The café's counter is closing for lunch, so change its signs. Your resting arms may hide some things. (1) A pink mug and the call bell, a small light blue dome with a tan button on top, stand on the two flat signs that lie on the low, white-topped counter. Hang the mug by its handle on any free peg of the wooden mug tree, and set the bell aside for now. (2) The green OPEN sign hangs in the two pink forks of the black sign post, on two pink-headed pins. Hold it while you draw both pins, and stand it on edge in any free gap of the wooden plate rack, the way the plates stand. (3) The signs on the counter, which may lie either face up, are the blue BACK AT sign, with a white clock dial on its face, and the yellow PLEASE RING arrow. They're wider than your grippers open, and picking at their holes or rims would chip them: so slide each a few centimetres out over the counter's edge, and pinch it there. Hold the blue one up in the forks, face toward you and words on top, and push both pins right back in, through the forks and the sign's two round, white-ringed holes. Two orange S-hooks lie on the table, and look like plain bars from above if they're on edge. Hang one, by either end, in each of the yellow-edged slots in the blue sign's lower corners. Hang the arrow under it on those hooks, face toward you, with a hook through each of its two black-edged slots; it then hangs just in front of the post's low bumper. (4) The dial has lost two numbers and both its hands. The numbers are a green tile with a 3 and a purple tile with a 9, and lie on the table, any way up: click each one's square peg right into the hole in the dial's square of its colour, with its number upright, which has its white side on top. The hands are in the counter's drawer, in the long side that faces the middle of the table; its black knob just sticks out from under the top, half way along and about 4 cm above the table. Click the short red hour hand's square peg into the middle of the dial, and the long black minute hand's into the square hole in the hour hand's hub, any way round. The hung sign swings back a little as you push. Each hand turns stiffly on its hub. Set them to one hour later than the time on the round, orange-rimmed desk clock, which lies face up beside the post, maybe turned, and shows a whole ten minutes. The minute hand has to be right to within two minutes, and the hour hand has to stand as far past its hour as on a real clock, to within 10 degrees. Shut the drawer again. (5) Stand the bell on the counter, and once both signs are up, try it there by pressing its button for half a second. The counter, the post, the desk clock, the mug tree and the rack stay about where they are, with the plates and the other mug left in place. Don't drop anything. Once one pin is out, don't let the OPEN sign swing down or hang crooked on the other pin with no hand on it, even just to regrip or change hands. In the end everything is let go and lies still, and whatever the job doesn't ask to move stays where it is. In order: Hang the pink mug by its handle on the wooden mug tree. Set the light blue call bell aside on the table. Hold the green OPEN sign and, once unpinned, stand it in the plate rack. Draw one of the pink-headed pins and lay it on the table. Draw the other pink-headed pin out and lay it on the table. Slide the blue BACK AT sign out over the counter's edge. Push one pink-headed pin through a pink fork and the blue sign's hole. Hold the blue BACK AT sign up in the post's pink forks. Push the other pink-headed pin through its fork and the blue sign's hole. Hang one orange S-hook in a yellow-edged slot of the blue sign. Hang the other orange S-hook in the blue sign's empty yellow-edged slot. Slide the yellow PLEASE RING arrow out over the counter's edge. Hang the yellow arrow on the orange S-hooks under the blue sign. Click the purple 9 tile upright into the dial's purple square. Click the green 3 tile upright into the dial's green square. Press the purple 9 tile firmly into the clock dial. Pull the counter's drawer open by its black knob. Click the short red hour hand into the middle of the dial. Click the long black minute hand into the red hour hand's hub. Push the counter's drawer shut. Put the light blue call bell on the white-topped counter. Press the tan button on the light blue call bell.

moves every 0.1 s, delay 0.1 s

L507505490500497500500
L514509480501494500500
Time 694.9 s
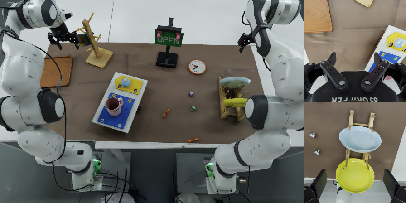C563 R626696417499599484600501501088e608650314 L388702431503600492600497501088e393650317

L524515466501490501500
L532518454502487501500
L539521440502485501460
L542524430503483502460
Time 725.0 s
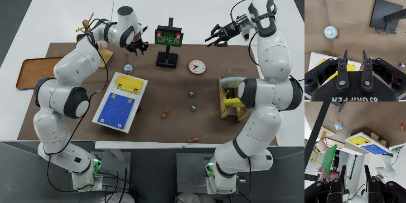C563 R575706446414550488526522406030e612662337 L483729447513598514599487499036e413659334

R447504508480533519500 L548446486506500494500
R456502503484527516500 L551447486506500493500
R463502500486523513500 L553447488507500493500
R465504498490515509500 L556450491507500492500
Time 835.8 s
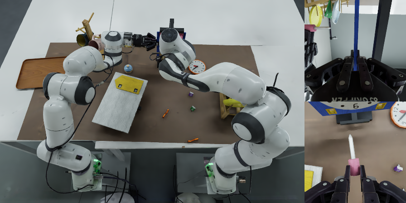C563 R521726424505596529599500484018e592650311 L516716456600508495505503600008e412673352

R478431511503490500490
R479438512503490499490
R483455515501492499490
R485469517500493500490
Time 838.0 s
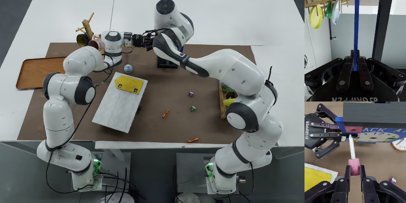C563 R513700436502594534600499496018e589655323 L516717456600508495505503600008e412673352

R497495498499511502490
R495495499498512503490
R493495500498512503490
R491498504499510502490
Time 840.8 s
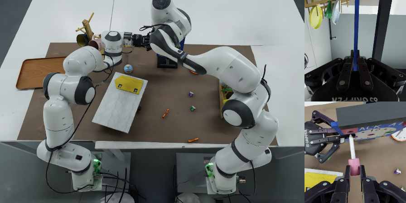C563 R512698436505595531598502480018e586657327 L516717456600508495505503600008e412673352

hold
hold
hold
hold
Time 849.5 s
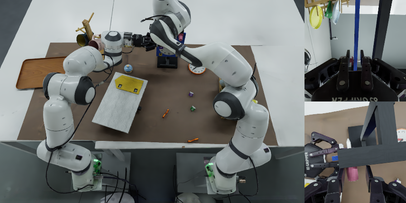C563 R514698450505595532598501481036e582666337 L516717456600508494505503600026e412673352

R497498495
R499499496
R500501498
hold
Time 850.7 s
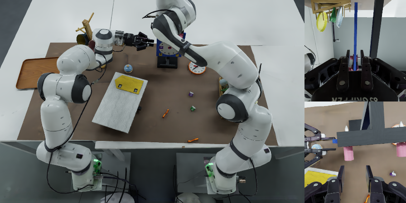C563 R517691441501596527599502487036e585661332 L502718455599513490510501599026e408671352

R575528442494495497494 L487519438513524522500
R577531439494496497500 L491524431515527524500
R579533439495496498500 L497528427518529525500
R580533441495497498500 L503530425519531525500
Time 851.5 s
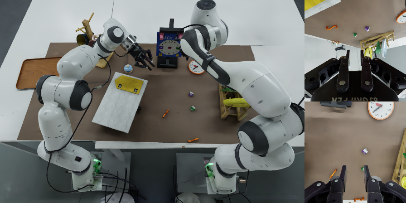C563 R555705411502600507600497504030e596647295 L502736417561564454567488573026e413664341

R568527448496497502500 L512528447518526515500
R561525451497498502500 L513528449518527514500
R551521456497499503500 L518531447520530514500
R543518460498500503500 L521534445522533515500
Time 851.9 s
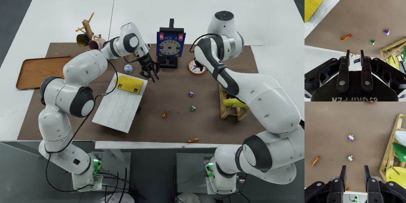C563 R572712399503600501599497510030e598647283 L508745402537580453586489549026e419662335

R530513470499501503500 L525536445524535515500
R519508478500502503500 L527537445525537514500
R511505484501502504500 L527537450525539513500
R508503488501503504500 L525536455524540512500
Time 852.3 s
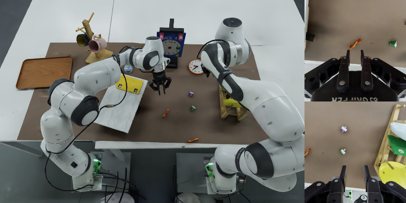C563 R578714395504600500599497512030e598647277 L516756387512592463598494517026e425662330

R508503489501503504500 L522534464523539511500
R508502489501503504500 L521534472522538510500
R508502490501503503500 L518532481519534509500
R506501493502502502500 L516529487517531508500
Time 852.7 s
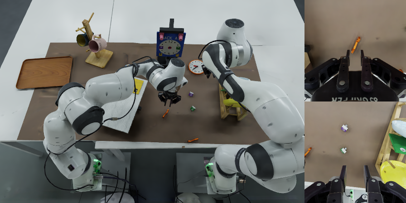C563 R579715393501600499599499511030e598648275 L525767372488599489596508473026e433662324

R503501496 L512524494514527506500
L510520498513524505500
R499501502 L507516500511521504500
R499501503 L505513500511519504500
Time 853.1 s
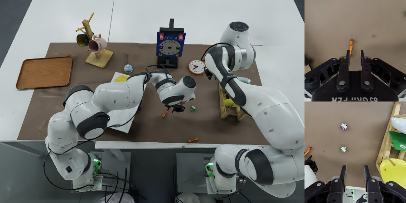C563 R580715391500600501600500509030e598648272 L529775369482598506586519452026e437664321

R498500504 L503508501508513502500
R498500503 L502504501505508501500
R498500503 L500500503503505501500
R498500503 L499498505502503500500
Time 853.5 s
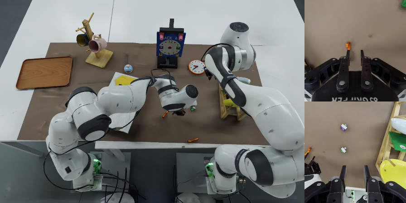C563 R580715391500600501600500509030e598649272 L530777368481597512581523445026e439665320

R498500503 L499498505502503500500
R498500503 L499498505502502500500
R498500503 L499498504
R498500503 L499499502
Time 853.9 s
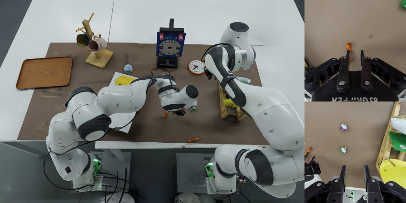C563 R580715391500600501600500509030e598649272 L530777369481597514580523444026e439665320

R499500503 L499499501
R499500503
R499500502
hold
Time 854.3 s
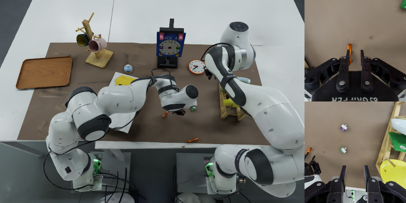C563 R580715392500600501600500510030e598648272 L530777370481597514580523444026e439665320

hold
hold
hold
hold
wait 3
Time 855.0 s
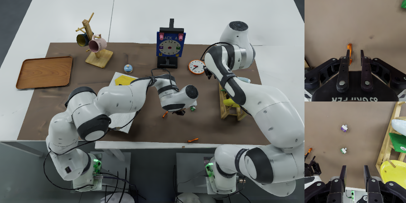C563 R580715392500600501600500510030e598648273 L530777370481597514580524444026e438664320

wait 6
L496505503497500496500
L493509506493499492500
L487513508489499487500
L484514508487498486500
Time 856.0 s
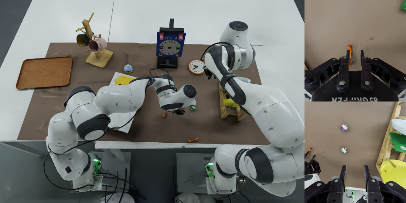C563 R580715392500600500600500510030e598648273 L529778371486598513580519443026e437664321

L485510504489498488500
L490508498491498491500
L496507492493498493500
L501507490494499495500
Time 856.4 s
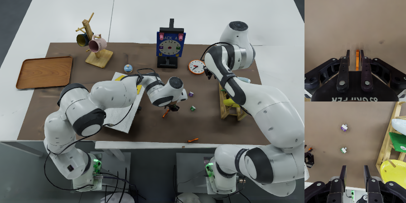C563 R580715392500600500600500510030e598648273 L524782376496600504582506443026e433662323

L503508490495499496500
L503508492495499497500
L504507493496499498500
L505507494496499498500
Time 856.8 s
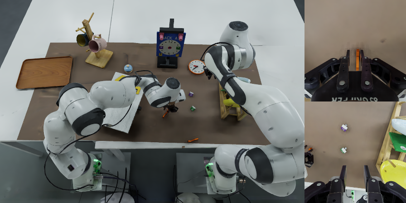C563 R580715392500600500600500510030e598648273 L523785375498600503582503443026e432662324

L506508495496499498500
L506507495496499498500
L506506495496499498500
L507505496496499498500
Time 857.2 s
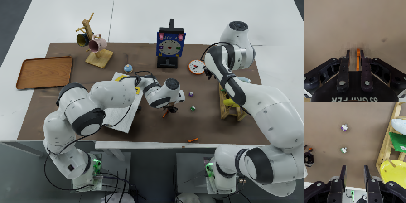C563 R580715392500600501600500510030e598648273 L523786374498600503582503443026e432662324

L507505496496499498500
L507504496496499498500
L507504496496499498500
L507504497497499498500
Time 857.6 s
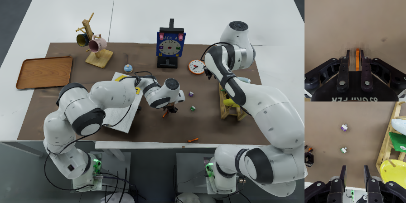C563 R580715392500600501600500510030e598648273 L523786373499600501582502443026e432662324

L506503499
L505502500
L504500501
L503499501
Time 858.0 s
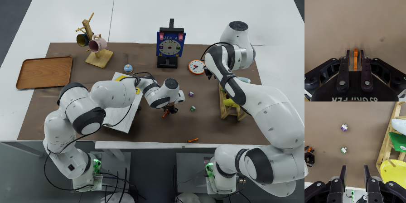C563 R580715392500600501600500510030e598648273 L524787373500600500583500444026e432662325

L503499501
L502499501
hold
hold
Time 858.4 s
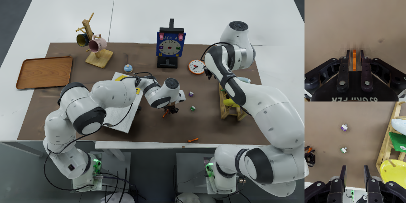C563 R580715392500600501600500510030e598648273 L525787373500600500583499444026e432663325

hold
hold
L498500500
L498500500
L498500500
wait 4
L499499500500500501474
L499499500500500500474
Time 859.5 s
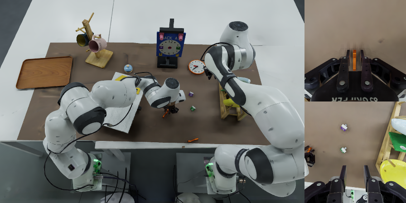C563 R580715391500600501600500510030e598648273 L525787373500600499583500444024e433663325

L500500500500500500476
L500500500500500500492
L500500500500500500493
L500500500500500500493
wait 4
L500487500
L500474500
L500465502501502502493
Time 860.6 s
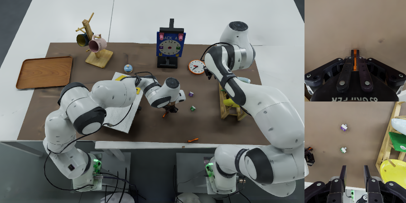C563 R580715391500600501600500510030e598648273 L525786373500600499583500444008e432663325

L499459503501503503493
L500471506503507507493
L501486510504511510493
L503500515506515514493
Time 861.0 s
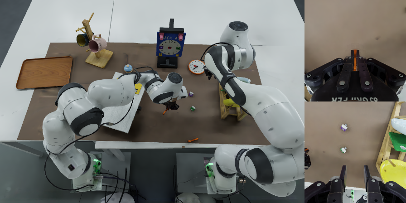C563 R580715391500600501600500510030e598648273 L525777375496600499580503440008e432662323

L505510521508518518493
L508514526508519520493
L511515528508520520493
L513512529509520520493
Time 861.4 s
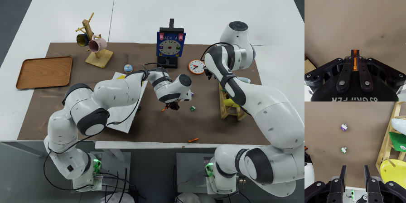C563 R580715391500600501600500510030e598648273 L524778378477597508564521426008e438667325

L512509530509521520493
L512504529510521520493
L512500529510521521493
L512497528510521521493
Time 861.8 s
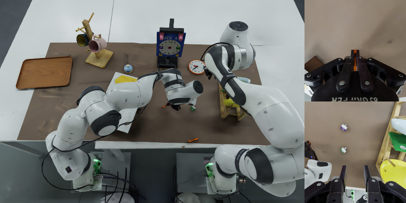C563 R580715391500600501600500510030e598648273 L526780384463591519544535418008e447675327

L513495528510521521493
L513493528510522521493
L513492528510522520493
L513489530511523522493
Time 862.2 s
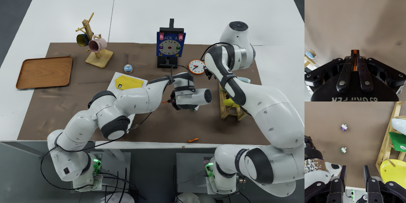C563 R580715391500600501600500510030e598648273 L528779390450578537513549414008e456684325

L513486531511525523493
L514483533512526525493
L515481533512527526493
L515479535512528527493
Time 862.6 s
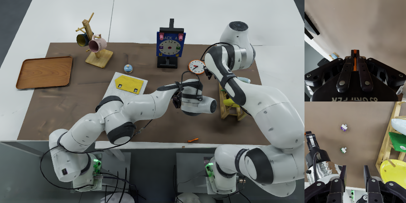C563 R580715392500600501600500510030e598648273 L530775397445561557478555420008e461690322

L515477536512529528493
L514475538512530528493
L513475539512530528493
L512476541512531528493
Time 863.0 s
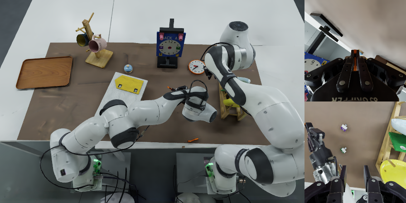C563 R580715392500600501600500510030e598648273 L534769406449542575446552434008e464693320

L510477543511532529493
L508478546510534530493
L507477548510534531493
L504478549509533530493
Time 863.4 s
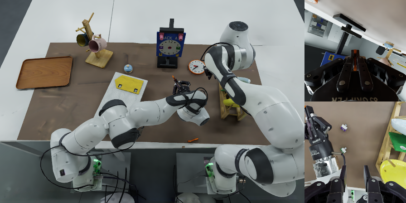C563 R580715392500600501600500510030e598648273 L538762421465518592416538461008e463692320

L503480548507532529493
L501486544505528525493
L500491539503525522493
L500496533502520517493
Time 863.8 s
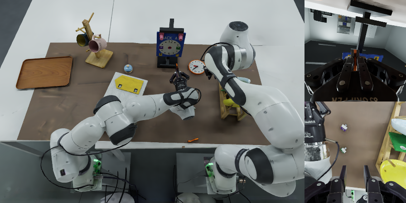C563 R580715392500600501600500510030e598648273 L540754440493500600401512493008e459688323

L501500527501516514493
L503503525499511509493
L505505524499508505493
L507506516498506503493
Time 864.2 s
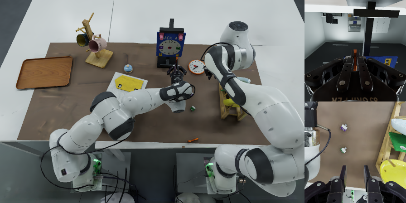C563 R580715392500600501600500510030e598648273 L539752449502498600400501502008e457687327

L509506510499505502493
L510508504499505501493
L511509501499505501493
L511510500499505501493
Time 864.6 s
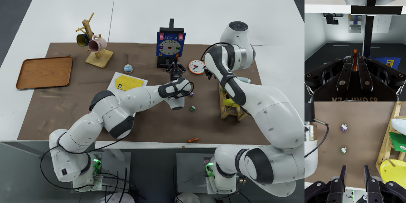C563 R580715392500600501600500510030e598648273 L538751452502498600400500502008e456687328

L510509500499505501493
L508508501499504500493
L504505501
L502503502
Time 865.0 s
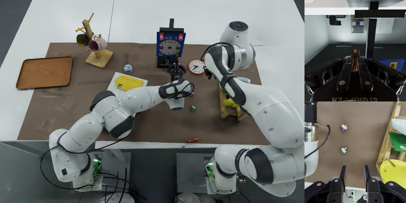C563 R580715392500600501600500510030e598648273 L541753451506499600400499506007e457688328

hold
hold
hold
hold
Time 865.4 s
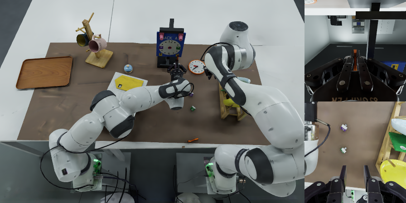C563 R580715392500600501600500510030e598648273 L541754452507499600400500507007e457688329

hold
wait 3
L498498500498497498493
L496497500496494496493
L496498500496494497493
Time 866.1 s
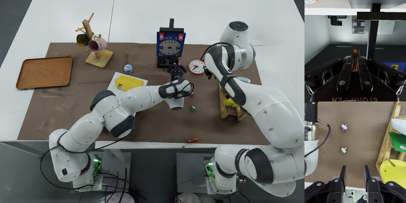C563 R580715392500600501600500510030e598648273 L541754452507500600400501507007e457688329

L495499500497495498493
L495500499498496500493
L494501498498496500493
L495502498498496501493
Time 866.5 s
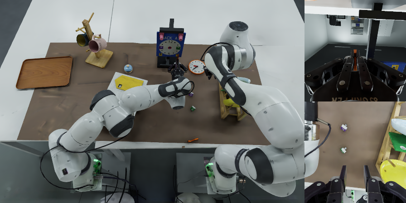C563 R580715392500600501600500510030e598648273 L542753452506501600400504505007e456688329

L494502498498496501493
L496500498499497501493
L497499499
L499498499
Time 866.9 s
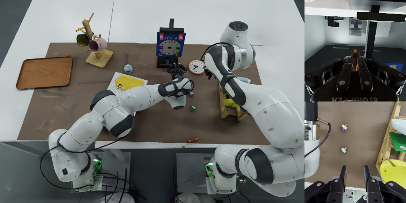C563 R580715392500600501600500510030e598648273 L541754452503502600400504503007e456688329

hold
hold
hold
L500499501
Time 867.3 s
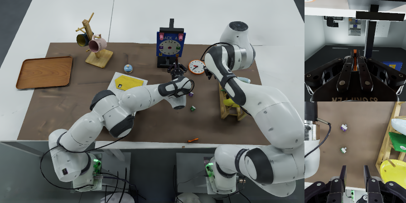C563 R580715392500600501600500510030e598648273 L540753452502502600400504502008e456688329

L500500504
L500500507
L500500510
L500501510
L500502512
L501504513
L501505512
